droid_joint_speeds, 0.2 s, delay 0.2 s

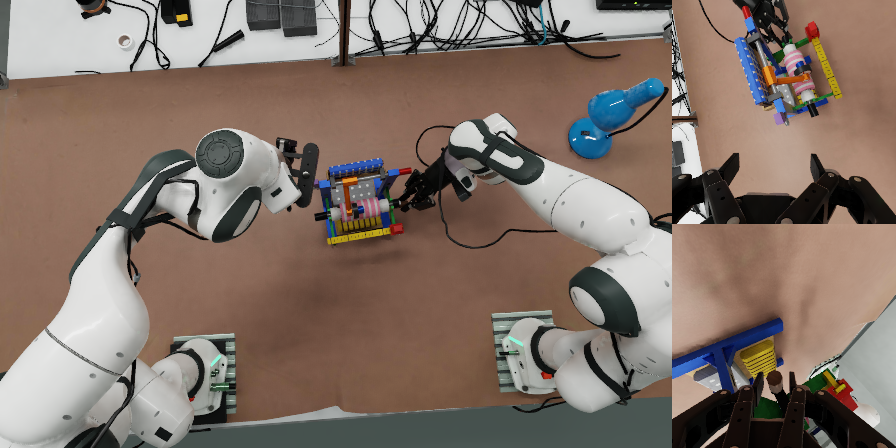R joints 30 27 -7 -114 61 111 80, 436 -144 129, -43 66 -61, -86 -10 50, 35. L joints -40 -5 4 -115 -2 124 69, 472 159 377, 16 -20 -97, -94 25 -21, 88. Camera 237 72 1203, 14 -1 -99, -7 -100 0

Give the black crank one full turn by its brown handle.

[0.01, 0.00, -0.01, -0.01, 0.01, 0.02, -0.01, 0.64, 0.00, 0.00, 0.00, 0.00, 0.00, 0.00, 0.00, 0.00]
